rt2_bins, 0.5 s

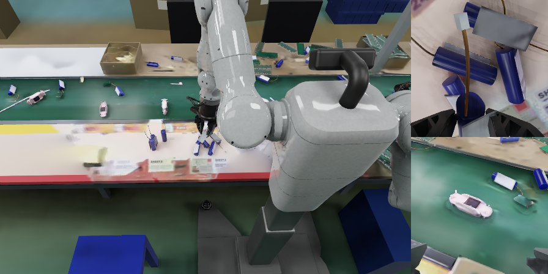R 365 -416 148, 77 28 -57, 36 -93 2, 79. L 261 288 78, -20 13 -97, -56 -83 1, 21. Camera -407 294 886, 63 -1 -78, -1 -100 0

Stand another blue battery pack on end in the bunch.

0 128 128 128 128 128 128 0 125 185 132 95 80 180 255
